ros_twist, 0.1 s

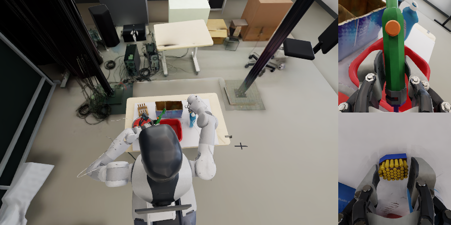R 560 -302 20, 5 -6 -100, -76 -64 0, 44. L 394 23 204, 43 -89 -17, -78 -46 42, 28. Camera -118 -34 1294, 48 -3 -87, -7 -100 0

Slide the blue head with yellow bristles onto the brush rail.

right_twist: {linear: {x: 0.013, y: -0.007, z: 0.154}, angular: {x: 0.11, y: -0.10, z: -0.03}}
right_gripper: {position: 0.000}
left_twist: {linear: {x: -0.086, y: -0.133, z: 0.021}, angular: {x: -0.93, y: 0.66, z: -0.21}}
left_gripper: {position: 0.000}
